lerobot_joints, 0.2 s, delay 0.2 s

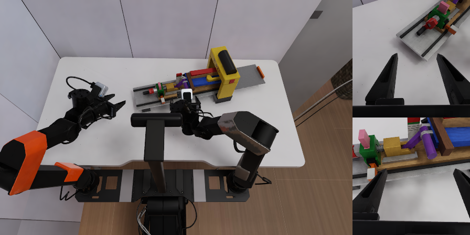R joints 56 99 -43 -23 -48 25, 313 -90 121, 91 6 -40, 7 -100 0, 96. L joints -23 73 -31 -17 -11 1, 286 180 158, 72 -52 -47, -54 -84 10, 57. Camera -178 -37 896, 46 -2 -89, -1 -100 2
{"right_j1.pos": 56.4, "right_j2.pos": 99.4, "right_j3.pos": -42.9, "right_j4.pos": -23.5, "right_j5.pos": -47.7, "right_j6.pos": 25.1, "right_grip.pos": 99, "left_j1.pos": -22.9, "left_j2.pos": 72.6, "left_j3.pos": -31.2, "left_j4.pos": -16.5, "left_j5.pos": -11.0, "left_j6.pos": 1.3, "left_grip.pos": 59}

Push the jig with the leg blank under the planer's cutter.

{"right_j1.pos": 52.3, "right_j2.pos": 96.7, "right_j3.pos": -32.8, "right_j4.pos": -32.1, "right_j5.pos": -54.8, "right_j6.pos": 26.5, "right_grip.pos": 100, "left_j1.pos": -20.4, "left_j2.pos": 84.6, "left_j3.pos": -29.6, "left_j4.pos": -31.8, "left_j5.pos": -23.6, "left_j6.pos": 6.3, "left_grip.pos": 58}
